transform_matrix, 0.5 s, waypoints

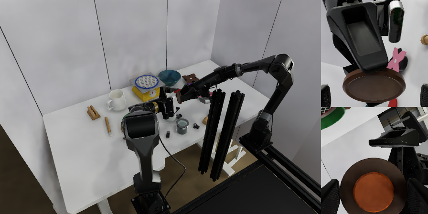R 245 -9 204, 13 94 -31, -87 26 43, 61. L 243 20 208, 17 -96 -21, -40 13 -91, 82. Camera -393 497 848, 64 -40 -66, -53 -85 0
right matrix: -0.485 -0.866 0.126 0.245 -0.214 0.257 0.942 -0.009 -0.848 0.430 -0.310 0.204; gripper: 0.061
left matrix: -0.901 -0.401 0.167 0.243 -0.235 0.128 -0.963 0.020 0.365 -0.907 -0.210 0.208; gripper: 0.082

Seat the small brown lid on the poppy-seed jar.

right matrix: -0.483 -0.867 0.125 0.245 -0.215 0.255 0.943 -0.009 -0.849 0.429 -0.309 0.204; gripper: 0.055
left matrix: -0.895 -0.404 0.190 0.250 -0.259 0.125 -0.958 0.007 0.363 -0.906 -0.217 0.205
